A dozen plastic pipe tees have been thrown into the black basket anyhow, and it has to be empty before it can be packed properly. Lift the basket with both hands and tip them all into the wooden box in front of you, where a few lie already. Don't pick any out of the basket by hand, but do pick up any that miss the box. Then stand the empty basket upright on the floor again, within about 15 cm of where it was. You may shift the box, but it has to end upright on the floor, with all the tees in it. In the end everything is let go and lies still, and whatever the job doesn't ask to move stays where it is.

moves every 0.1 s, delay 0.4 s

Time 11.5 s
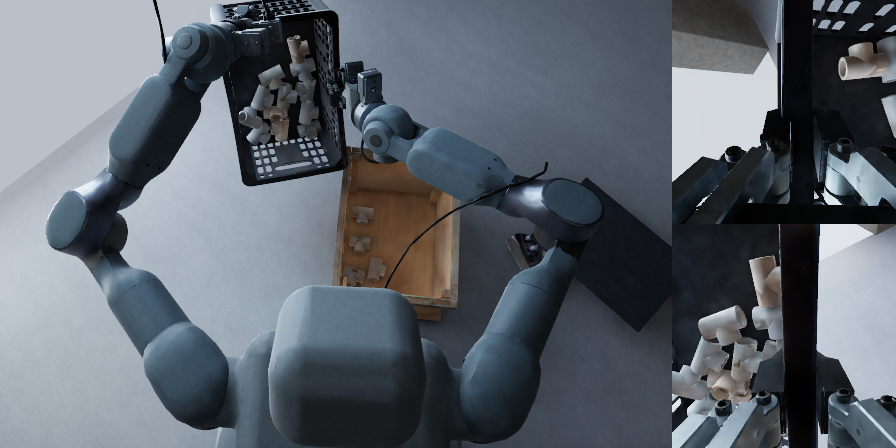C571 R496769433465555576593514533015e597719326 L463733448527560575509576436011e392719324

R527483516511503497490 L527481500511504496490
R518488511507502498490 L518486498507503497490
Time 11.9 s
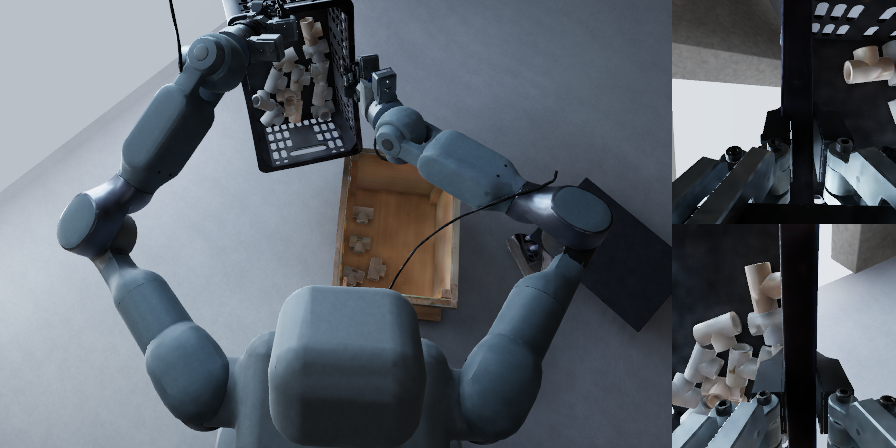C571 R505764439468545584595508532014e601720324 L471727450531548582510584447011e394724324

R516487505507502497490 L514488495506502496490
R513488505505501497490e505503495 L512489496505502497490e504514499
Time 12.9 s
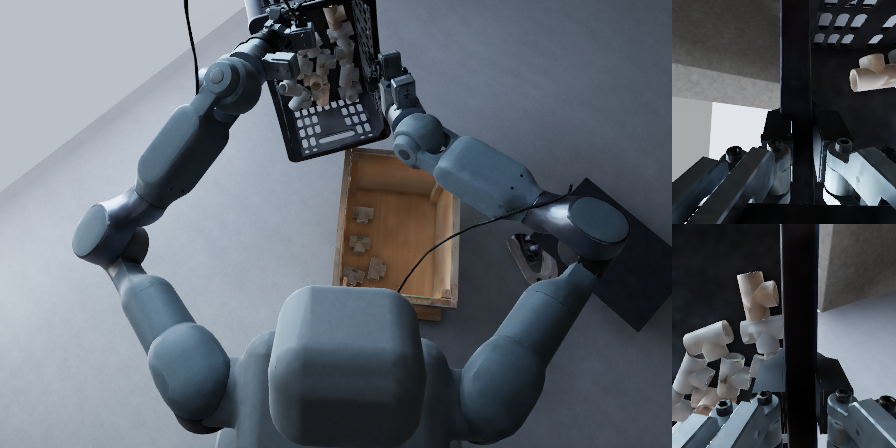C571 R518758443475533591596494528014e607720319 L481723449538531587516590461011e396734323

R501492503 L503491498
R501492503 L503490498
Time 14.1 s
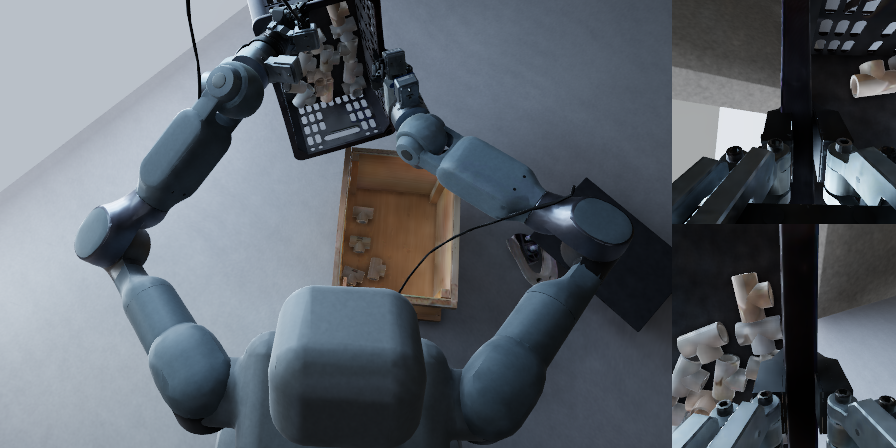C571 R521756444477530593596492527014e608720318 L483720448539527588518591463010e396735322

R525484494507501492490 L516494488507501492490
R530483491507502490490 L520495485508502491490
R517492494504501494490 L511500490504501495490
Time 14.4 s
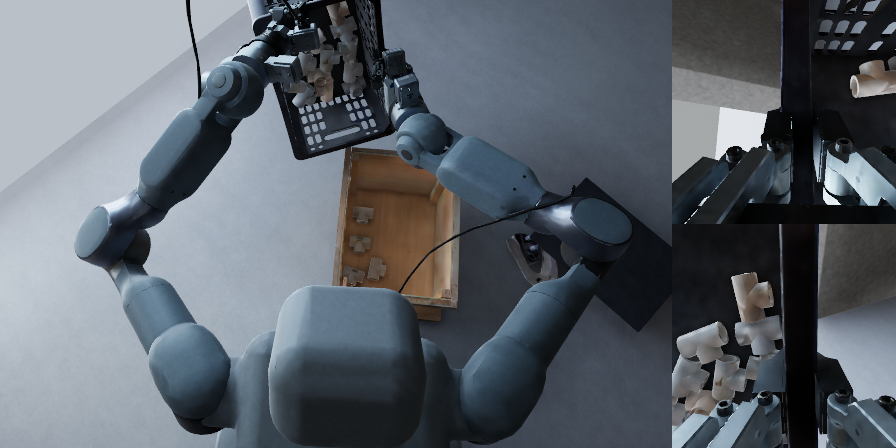C571 R521755444477530593596492527014e608719318 L483720448539527588518591463010e396735322

R515492489504500494490e513500488 L510501486504500494490
R522487484506500491490 L513501479506500491490
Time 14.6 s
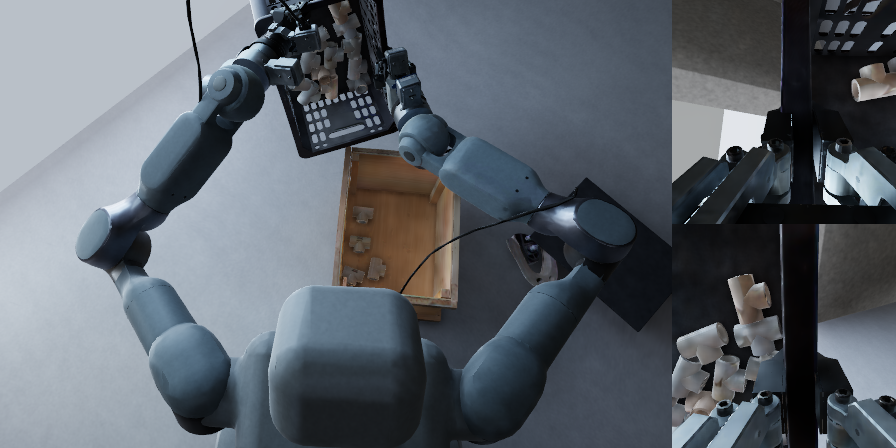C571 R524752443478527594596487526014e610718317 L485719446541522588522592467010e396738321

R526486480506500490490 L516501475507501490490
R514493487503500494490 L509502484503500494490e508524488
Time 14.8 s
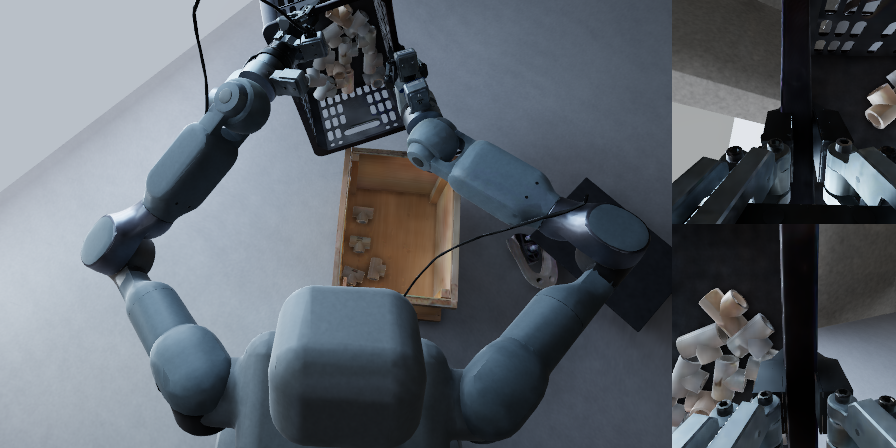C571 R529749442481524595595480524014e613717314 L489718444543516589527592471010e397742320

R512493483504500494490 L507503480504500495490e508527484
R516490476507500491490 L508504471507500492490
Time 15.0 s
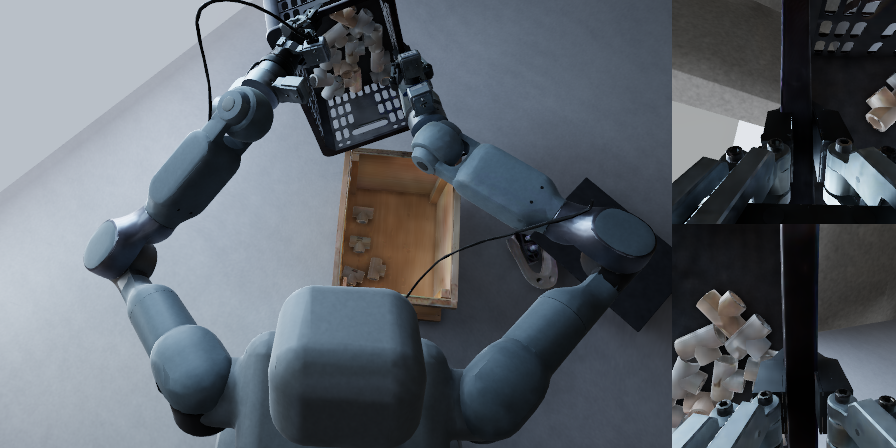C571 R533746440483521596594474523014e616716312 L491717441544510589532591474010e397745318

R519491471507500490490 L512507465508500491490
R511497481503500494490e512504483 L507506478505500495490
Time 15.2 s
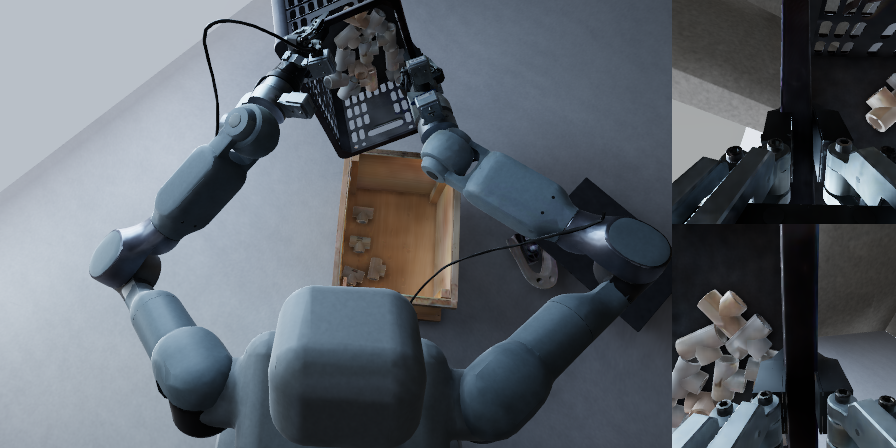C571 R538744436484519597592467522014e620715308 L494717436545504589537590477010e398751314

R507499480505500496490e509508485 L504507477505500496490
R508498474508500495490 L504507469508500495490
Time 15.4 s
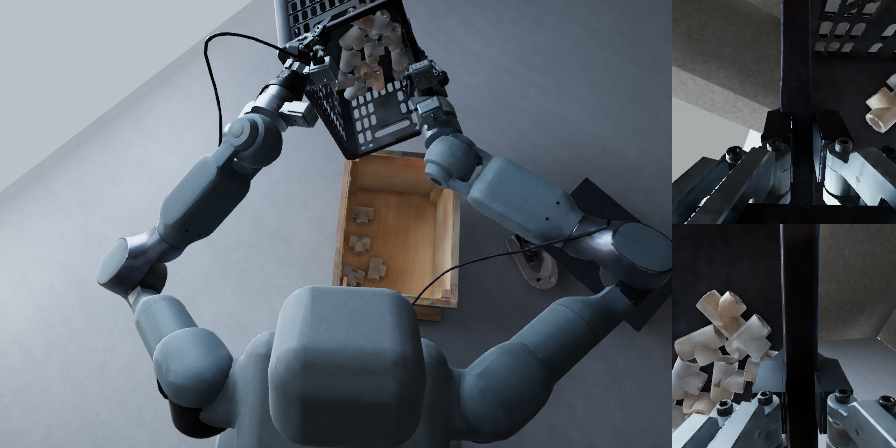C571 R540741433485515598590462520014e622714305 L495717432545498589542589481010e399756311

R509501468508501494490 L505512464509500494490e504527464
R506503478505501496490 L503511476506500497490e505520474
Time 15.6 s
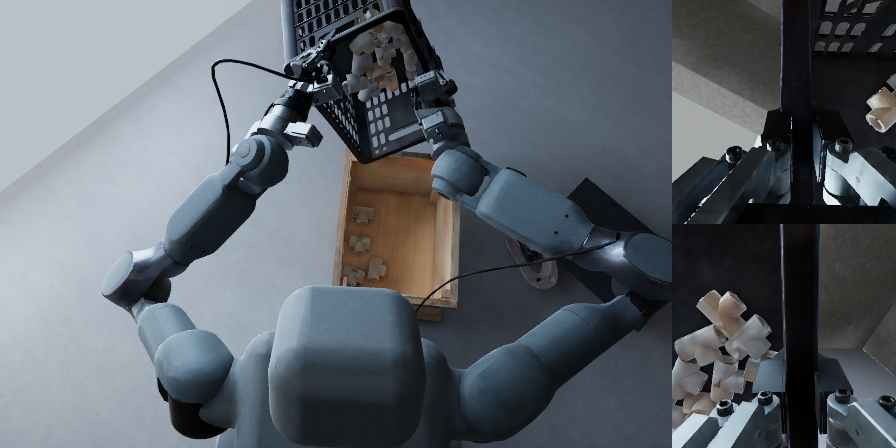C571 R543740428485512598588455519014e625713300 L497718426544492589547587485010e400762306

R504505478505501497490 L502511476506500497490
R504503473509501496490 L501511469509500497490
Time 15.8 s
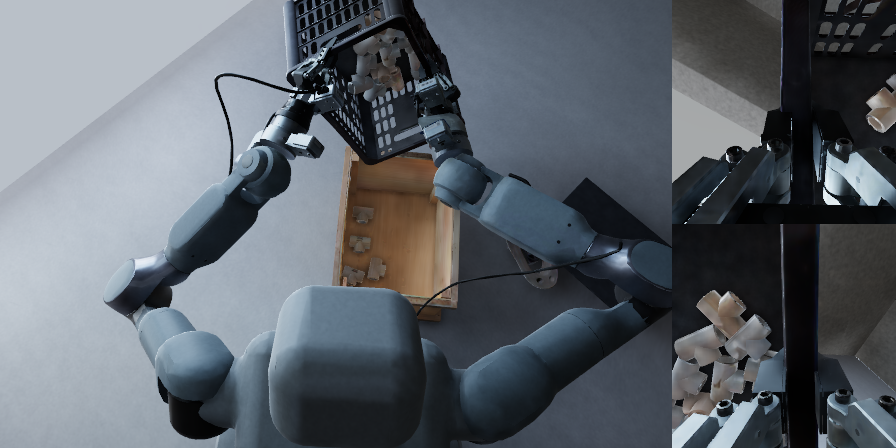C571 R545738424486507599586451516014e627715297 L498718421544485589550586489010e400765302

R504508468509501496490 L502516465509501496490
R504510478505501498490e504511488 L502515477505501498490
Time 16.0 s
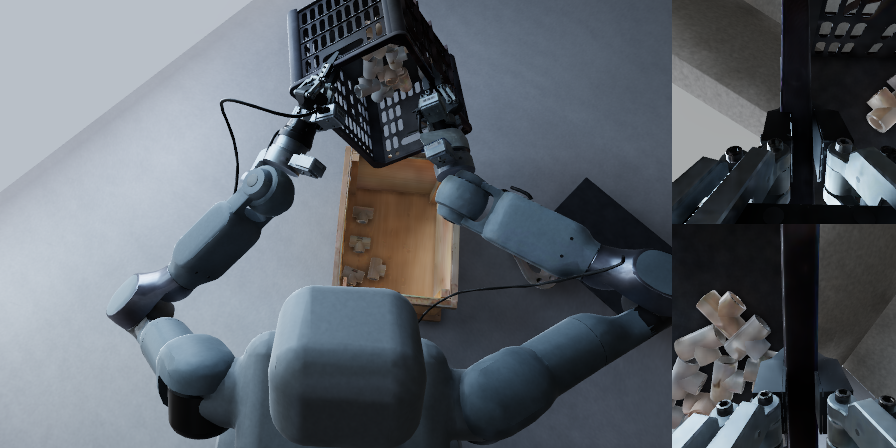C571 R546738418487503599584447513014e629715294 L498721414544479587553584494011e400770296

R503509478505501498490e503514489 L501514476506501498490
R502505472509501497490 L499512468510501498490
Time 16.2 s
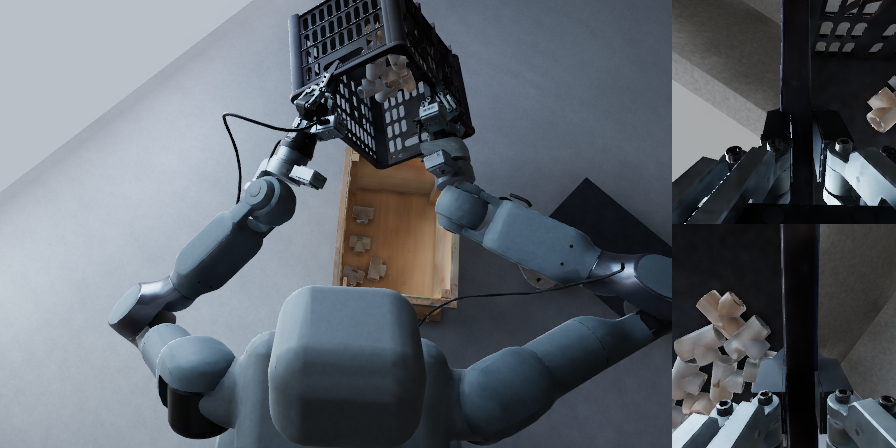C571 R547737414487497599583444509014e630716292 L498721409543472586556583499011e400772291

R503511468510502498490 L500517465511501498490
R503512479505502499490 L501515477506501499490e501506479
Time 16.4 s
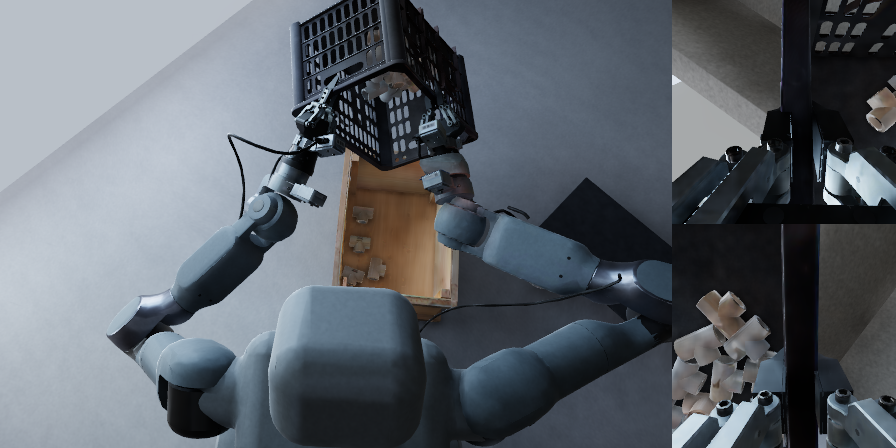C571 R547739409487491599581442505014e631718290 L499724403543466584558581503011e399774285

R502512479505502499490 L500515478506501499490e502505480
R502507471510502498490 L500512469511501498490
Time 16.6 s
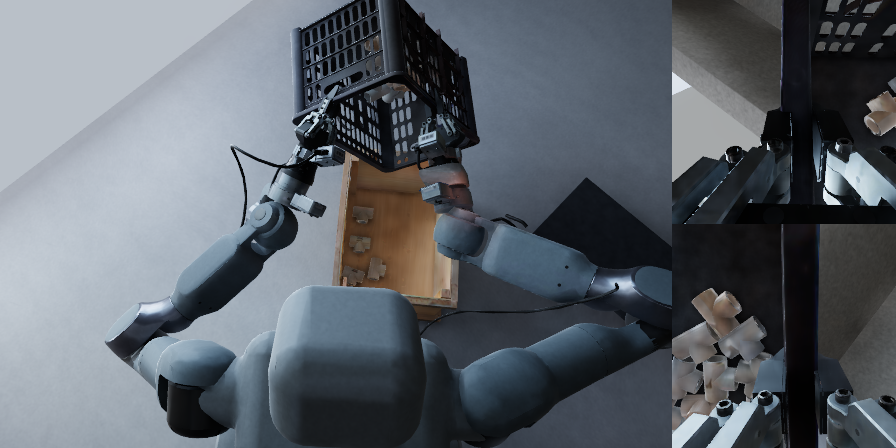C571 R547739406487487598580440503014e631720288 L498725400543462582559580506011e399775282

R502512467510502498490 L500518466511501498490
R502512480505501499490e499518490 L500516479505501499490
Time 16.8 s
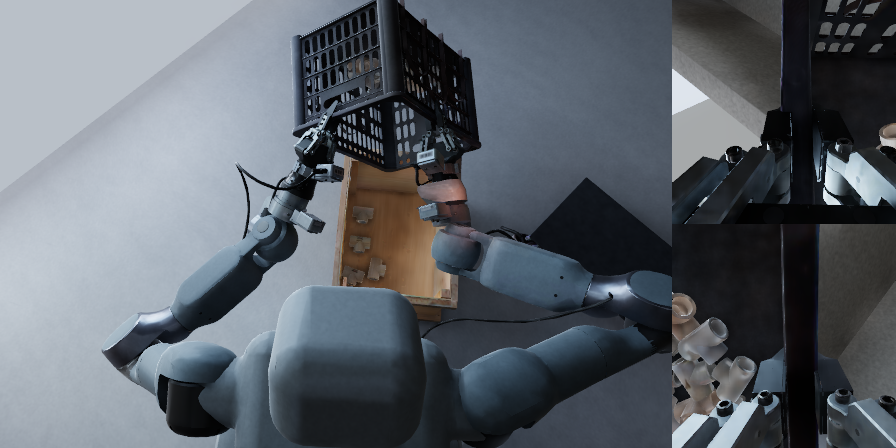C571 R547740398488479597579439496014e631723287 L498728392543454578561578513011e397776276

R501510480506501499490e499522488 L500513478506501499490
R502508471511502499490 L500512468511501499490
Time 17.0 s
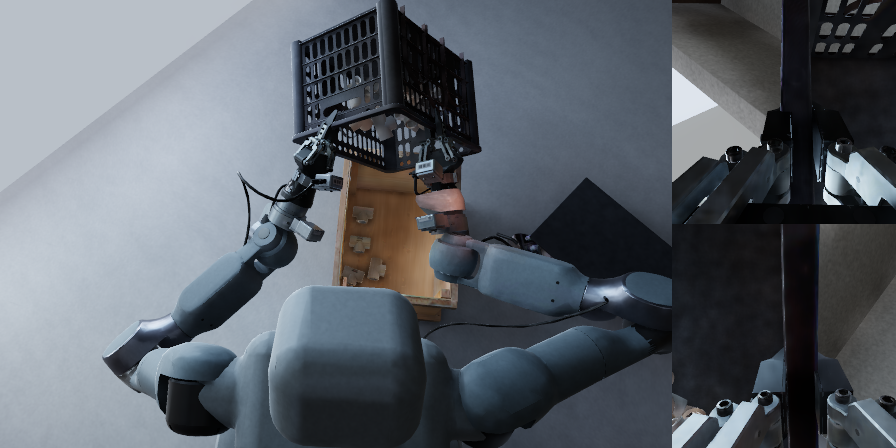C571 R547740394489472595578438492014e631725286 L498729387543448574562576518011e397777272

R503512469511503499490 L500517466511501499490
R503513469511503499490 L501518466511501499490
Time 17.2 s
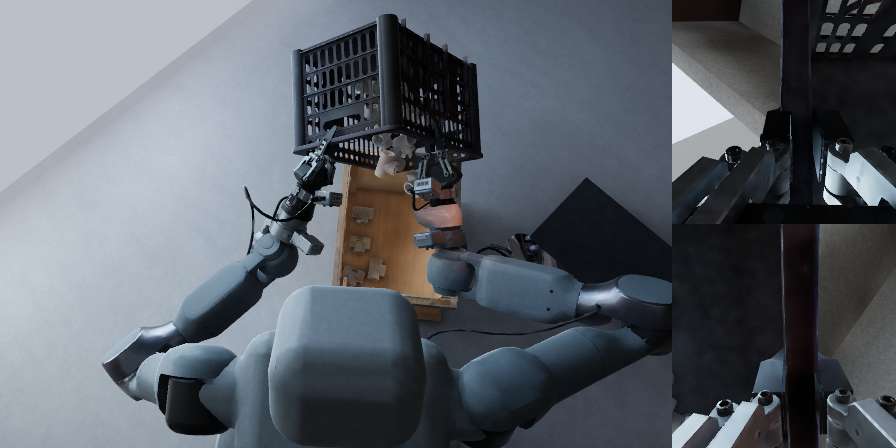C571 R547742388489466593577438487014e630728286 L497733381543442570563574523011e397777269

R503511468512502499490e494531482 L501516465512501499490
R503510472511502499490e495533473 L501514470510501499490
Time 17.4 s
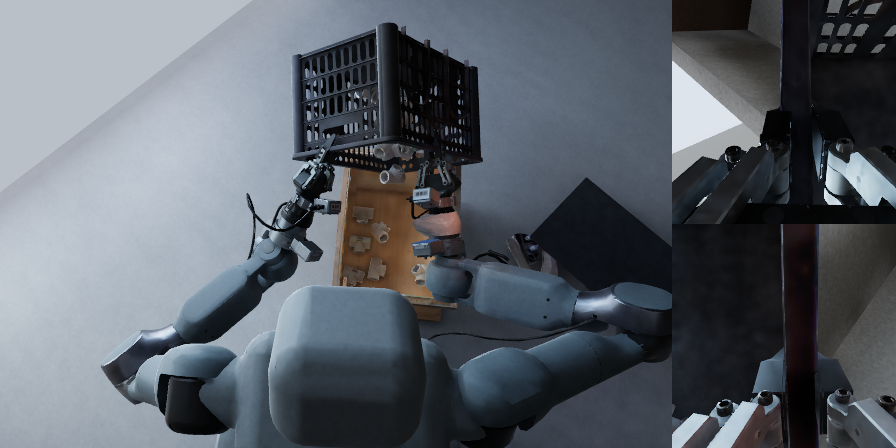C571 R546742383489460591577438482014e630732284 L497734376543437565564572528011e397777267

R505510473510503501490 L503513470510502500490
R504507474511502501490 L502510470511501500490
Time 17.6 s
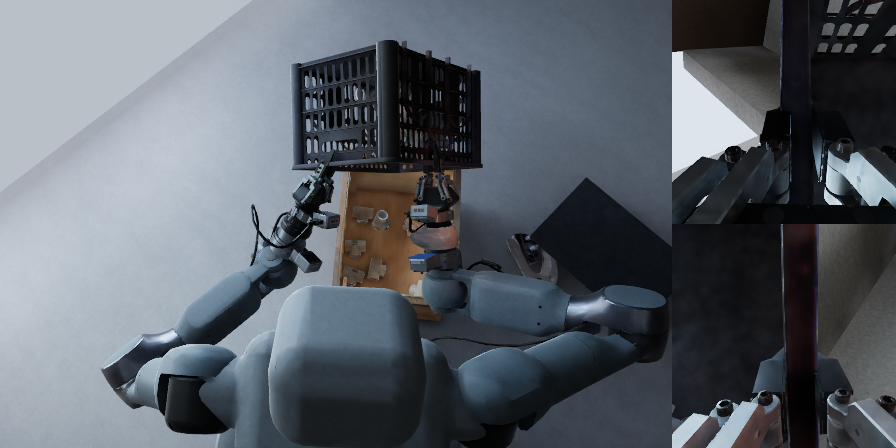C571 R546744376490451587576440476014e628736283 L496736369543431558565568534011e397778265

R505506478510502501490 L503509474510501500490e507505493
R505505486506502500490 L503507482505501500490e507505493
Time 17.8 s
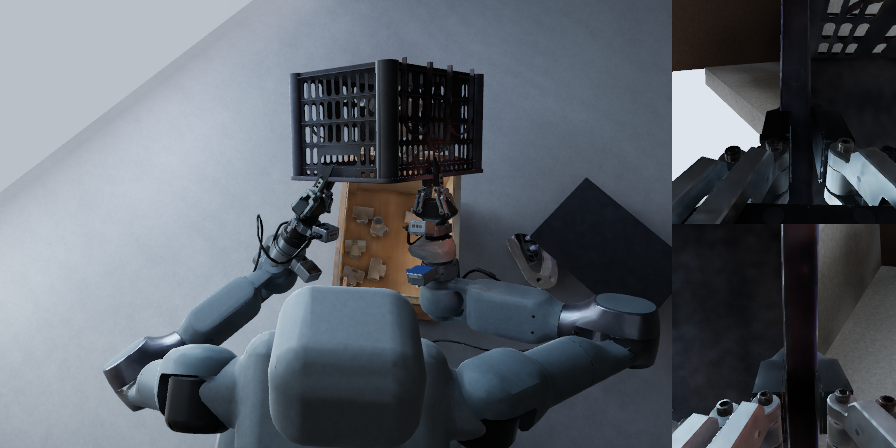C571 R546745370489443582575442469014e627742280 L496738362542425551565564540012e398778264

R504503489505501500490 L502505485504500500490
R503501488506501501490e493516478 L501503483506500500490
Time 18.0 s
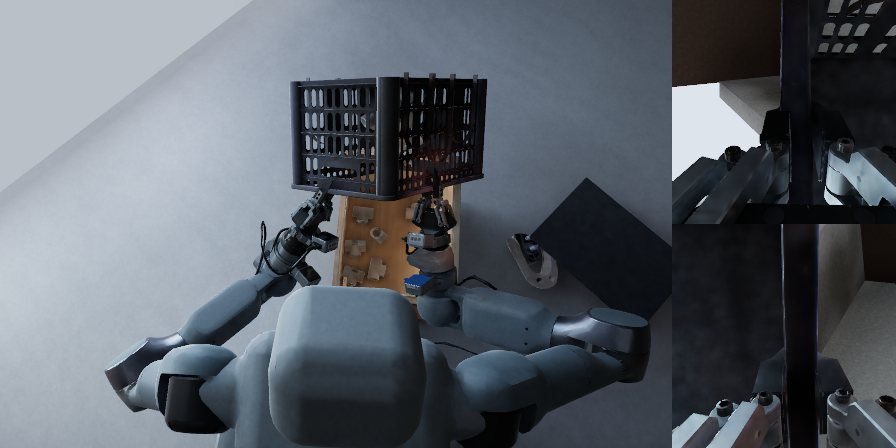C571 R546746364490436576575445464014e625749274 L496740356543421544566561545012e399779264

R504501490505501501490e492516479 L502503485505500500490
R505502493503502501490 L503504488504500500490
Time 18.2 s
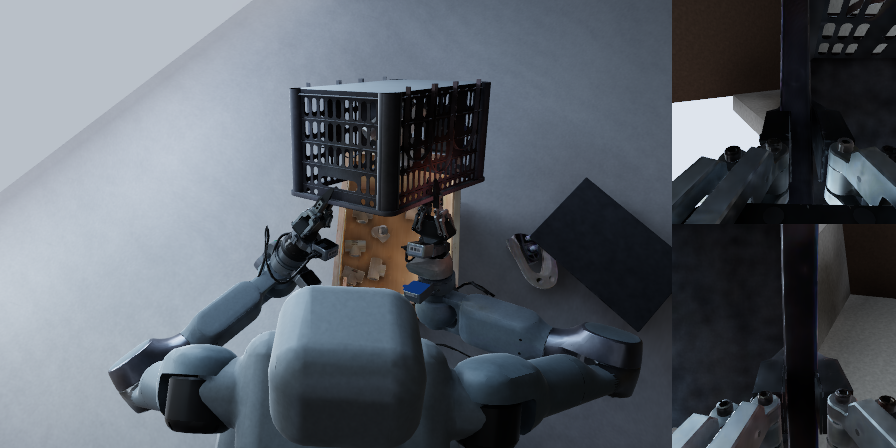C571 R546746360490431572575447460014e624754269 L496741352543418538566558548012e400780263

R504501494503502501490 L502503490503500500490
R503501495502501501490 L502503491502500500490e506504493
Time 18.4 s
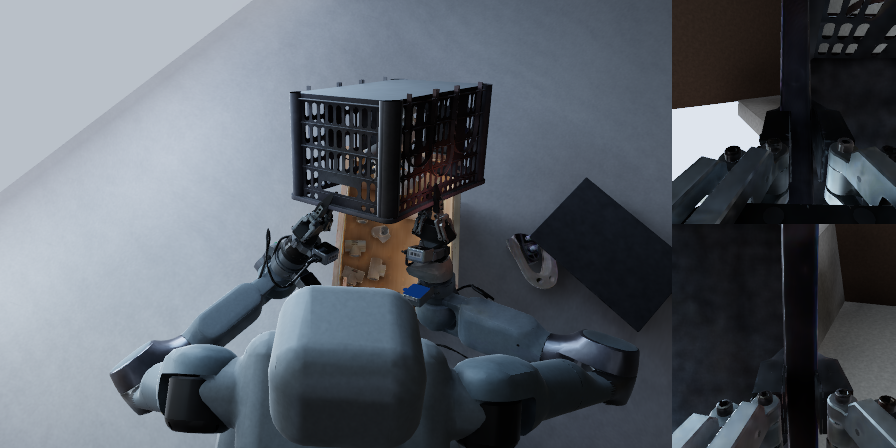C571 R546746357490428569575449458014e622757265 L496741349543417535566556551012e400780262

R504501495502501501490 L502503491502501500490e507505491
R503501495503501500490e492511482 L501503490502500499490
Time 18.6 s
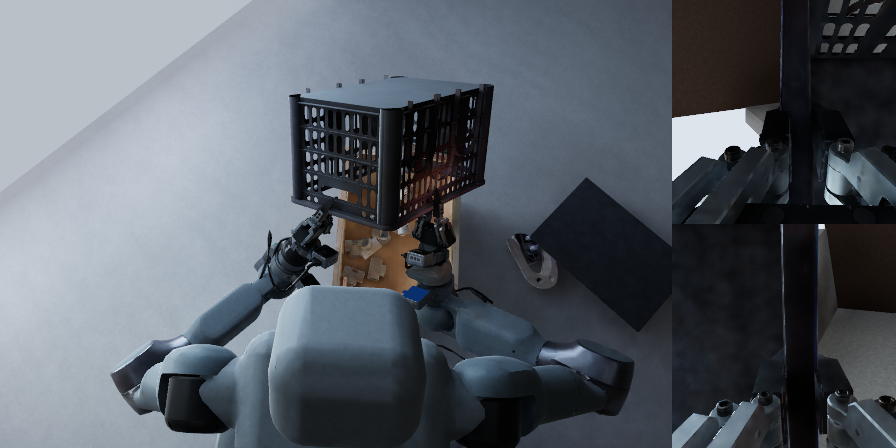C571 R546746355490426566575451456014e621760261 L496742347543416532565554553012e401780263

R503502495e491512481 L501503490502500500490
R504503497501501501490 L502504493
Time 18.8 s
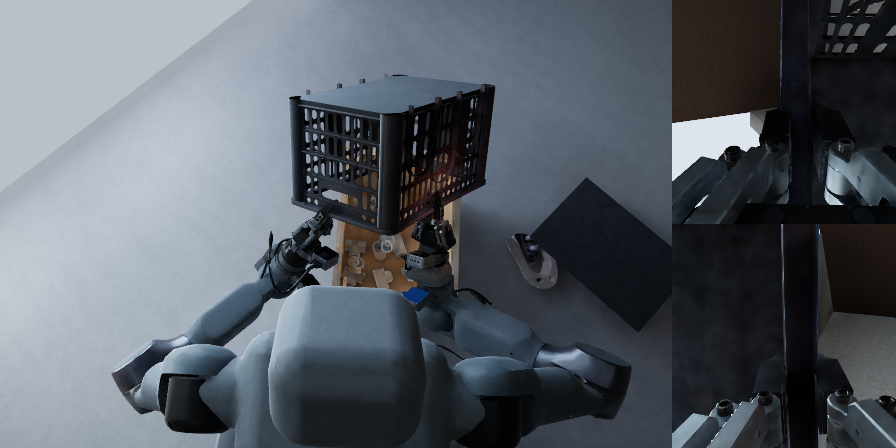C571 R546746354491424564575452454014e620762260 L496742346544415530565552555012e401781262

R503502499 L501503495
R502501500e498503495 L500503496
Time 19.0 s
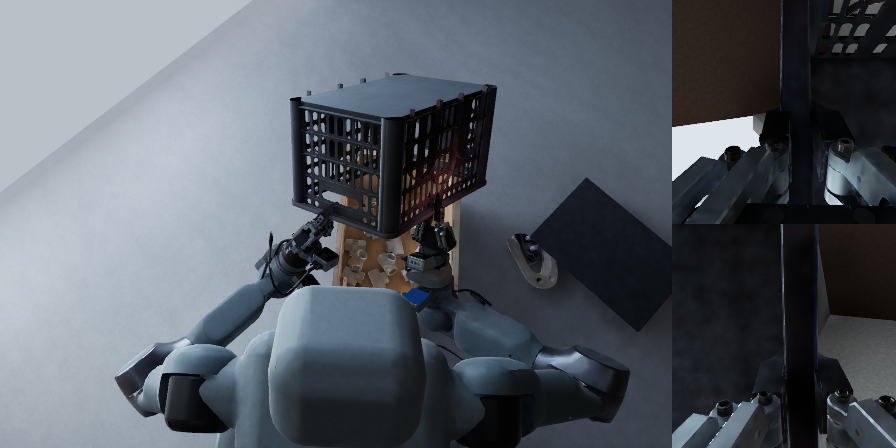C571 R546746352491422562575454453014e619763258 L496741344544414527565551556012e403782261

Re498502495 L500502496
R502501500 L500502497
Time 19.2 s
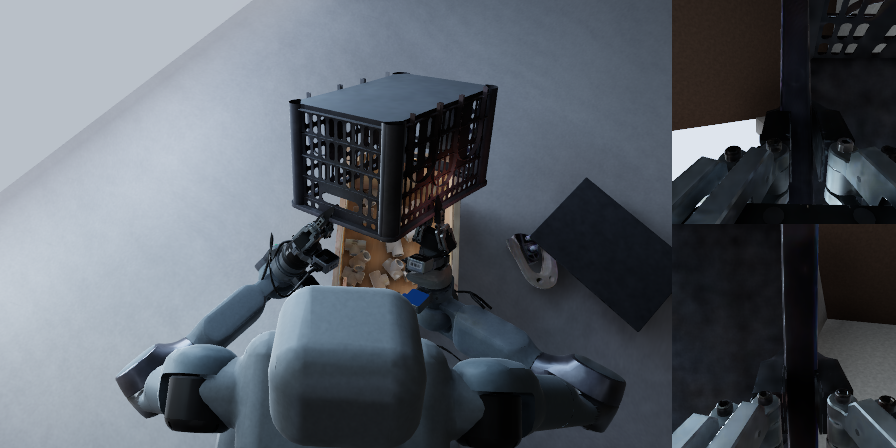C571 R546746351491421561575454453014e617765254 L497742343544414526565551556011e403782261

R502501500 L500502497
R502501501 L501502497e503502496
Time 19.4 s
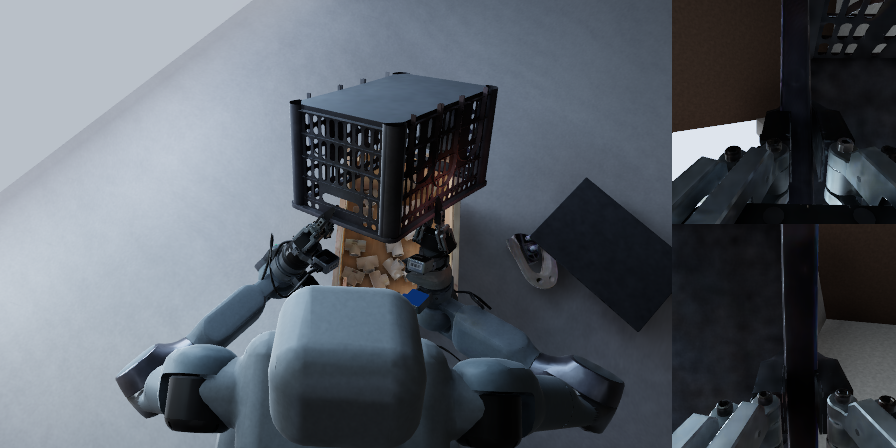C571 R546746351491421561575455453014e617766254 L497742343544414526565550557011e403782261

R503500501 L501501497e504502497
R502499501 L501500498
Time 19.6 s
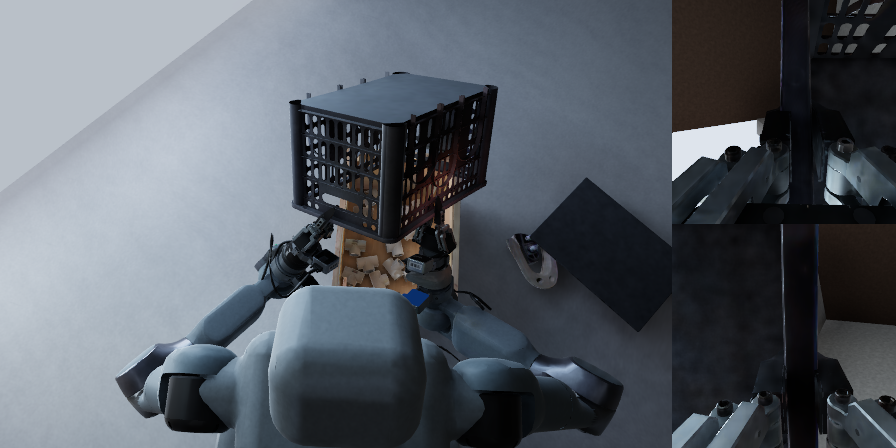C571 R546746351491421561575455453014e616766253 L497742343544414526565550557011e403782261

R502499501
R502499501
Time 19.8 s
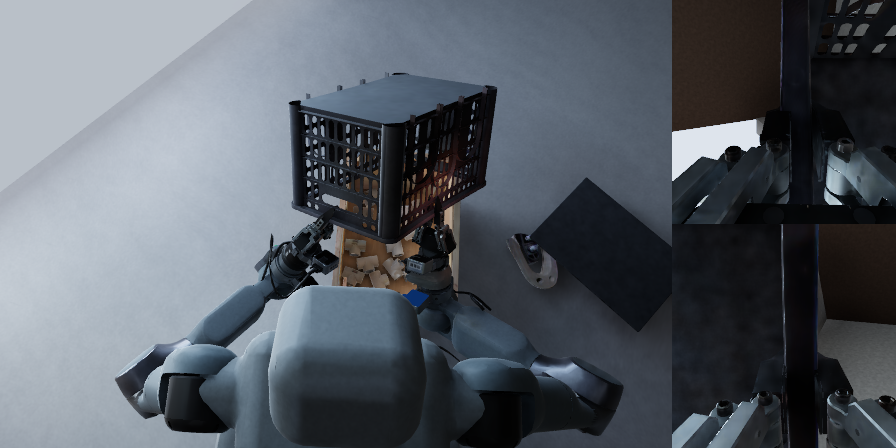C571 R546747351491421561576455453014e616766253 L497742343544414526565551556011e403782260

R502499501
R502499501
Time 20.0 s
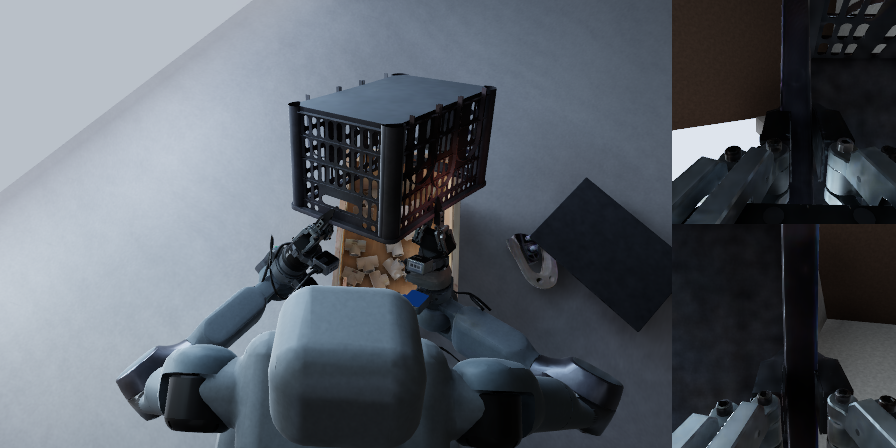C571 R546747351491421561576455453014e616766253 L497742343544414527565551556011e403782260

R502499501
R502499501
R502499501
R502499501
R502499501
R501500515492501499490 L499499514493501499490
R500501529485501499490 L498499529486501498490
R500498520490501499490e500500486 L498497519490500499490
R500495520491500500490e498502484 L499493519491500500490
R501497530486500500490 L500493529487500500490
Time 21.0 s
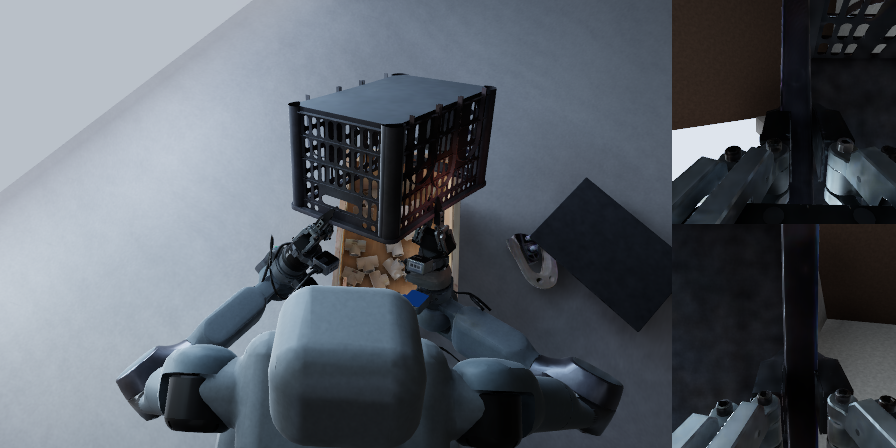C571 R546747353491423563575453454014e617766253 L497743344543415529565552555011e403782260

R501494524489500500490 L499492523490500499490e502501496
R501491523490500500490 L499489523490499499490e503501496
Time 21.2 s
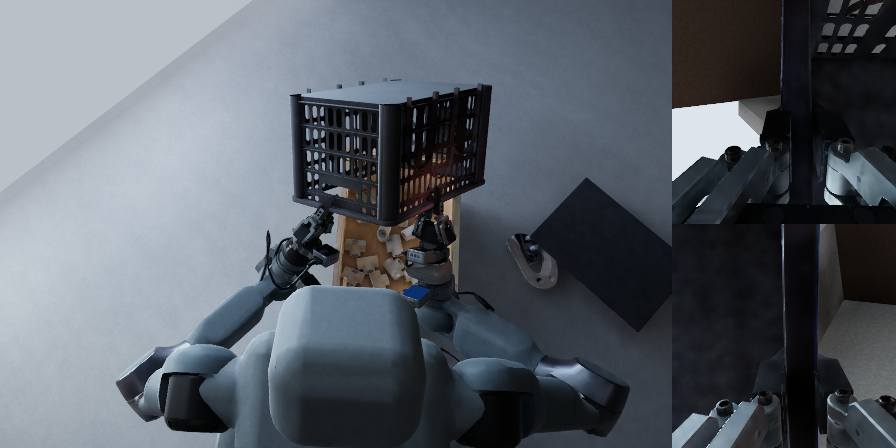C571 R546748358490430571575448458014e618764252 L496743350543418537566557549011e403782259

R501492531488499500490 L500488530487499500490
R500489527490499500490 L500486526490499500490
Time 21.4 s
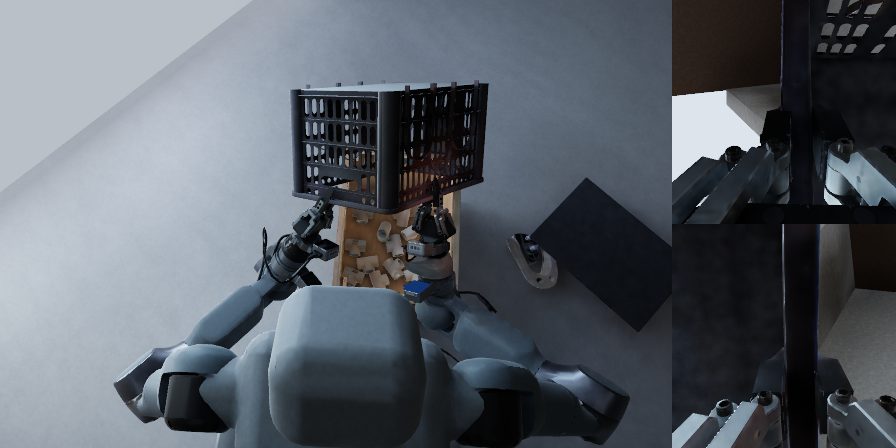C571 R546748363490437577575445464014e617765249 L496742356543422544566561544011e402782258

R500487527491499500490e501498504 L500484526491499500490
R501489531489499500490e500500506 L501484531489499500490
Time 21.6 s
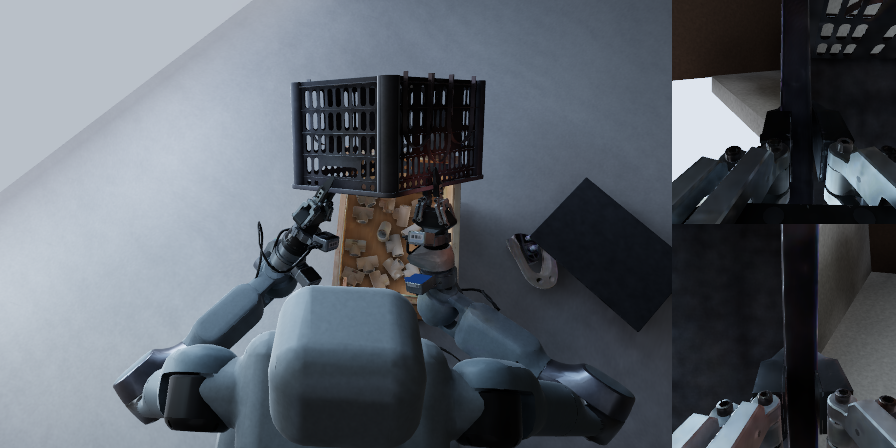C571 R546748368490444582575442469014e619763250 L497741361543426551565565539011e402782258

R502487530490499501490 L501482530489499501490
R501486529490499501490 L500480530490499501490
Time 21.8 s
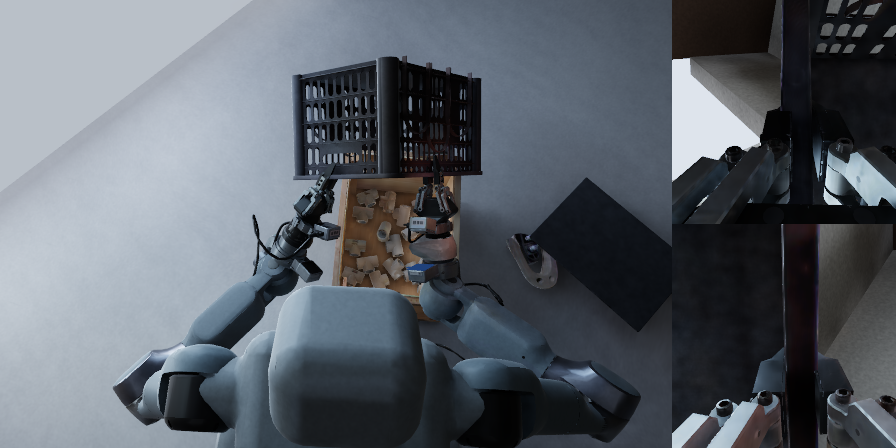C571 R547747375490452587576440475014e620761251 L497740367543431559565569533011e403782258

R500486530490499501490 L500480531490498501490
R501485531490499501490 L500479532490498502490e510505518
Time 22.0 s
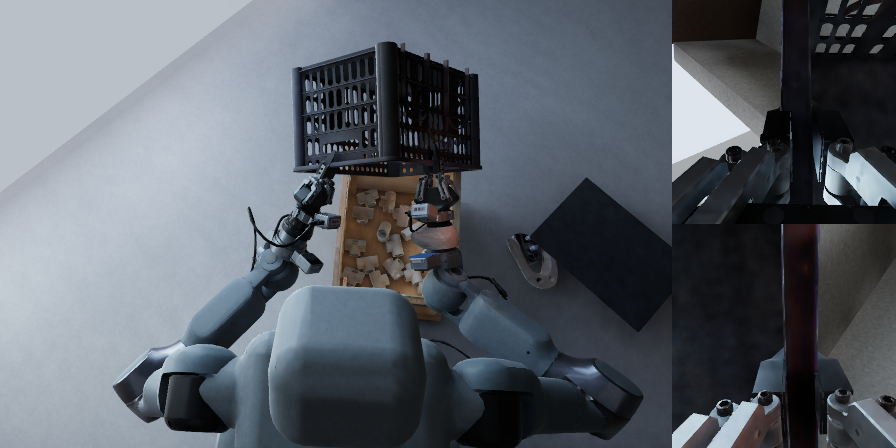C571 R547747381489460591576438482014e621761252 L497738374543437565564572527011e403782259

R501488518495500501490 L500484519495499501490
R500488518496500501490 L499484519496499501490
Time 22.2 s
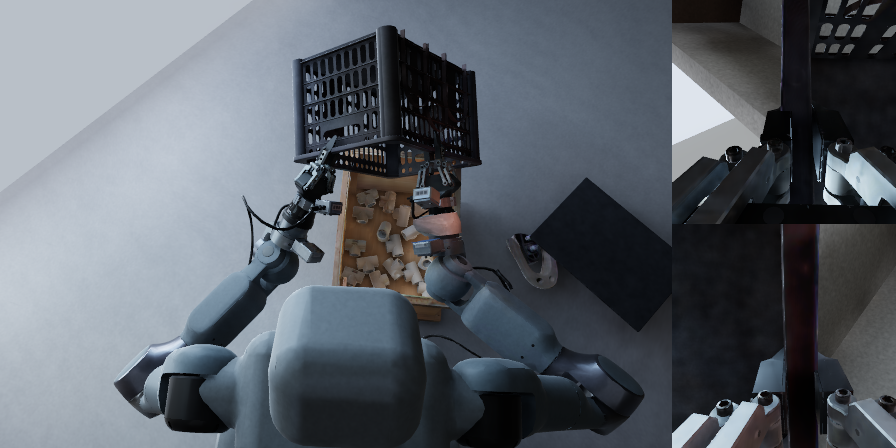C571 R547746387489468594577438488014e621761254 L498736380543444571563575521011e403782262

R499493527491499502490 L500487529491499502490
R499487531491498502490 L499480533491499503490
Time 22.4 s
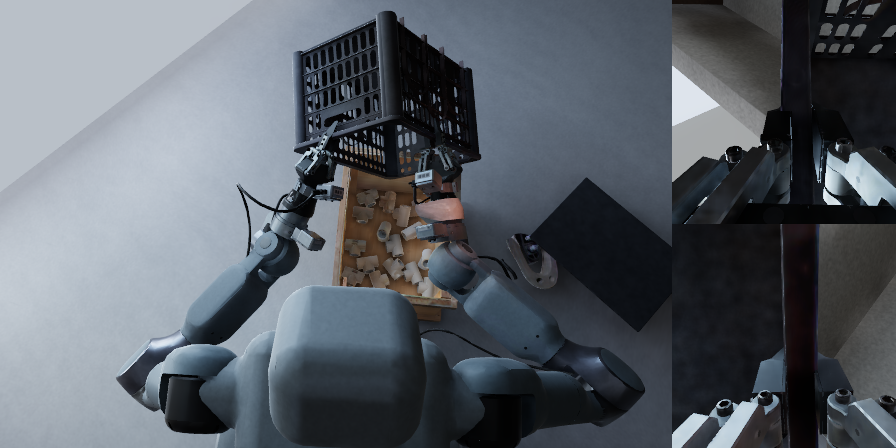C571 R548744394489477597578438494014e621760258 L498733387543451576562577515011e404782265

R499488519496499501490 L499483521495499502490
R498491519495500502490e490506517 L498485522495499502490
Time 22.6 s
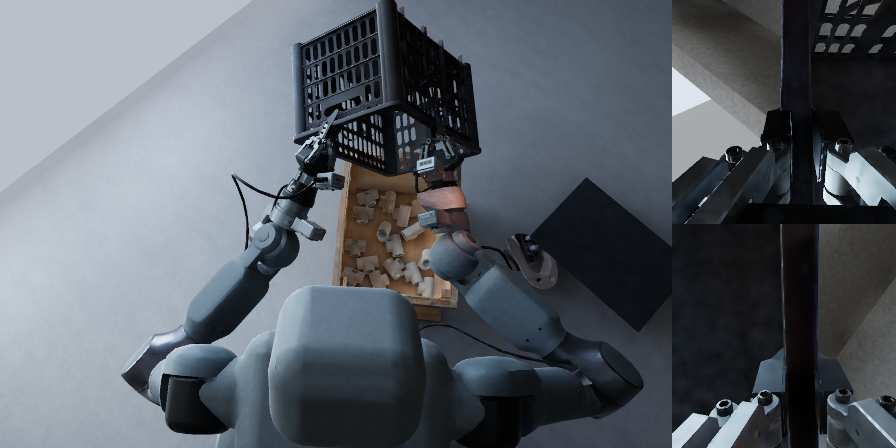C571 R548743398489481597579439497014e620760261 L498731391543455578561578512011e406783268

R497497526491499503490 L498488531491499504490
R496491530492499504490 L498481534491499505490
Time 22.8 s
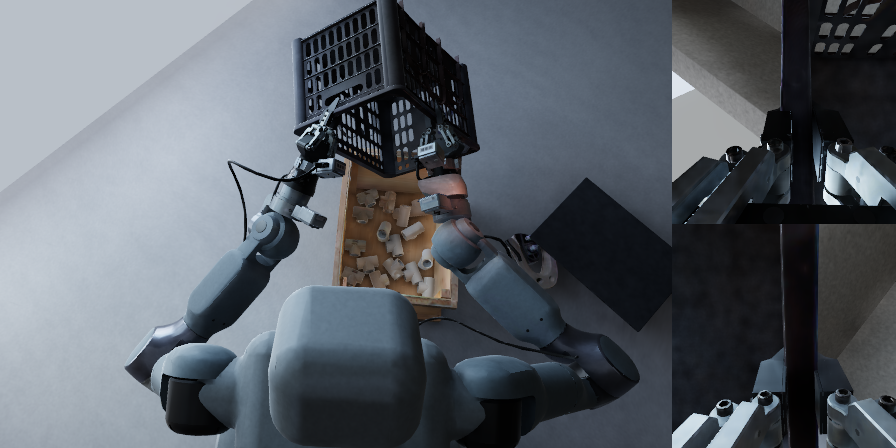C571 R548742403488489599580440503014e620761265 L499729398543462582559580506011e407783272

R498491520495499502490 L498486522495499503490
R496495520495499503490 L496489523496499503490
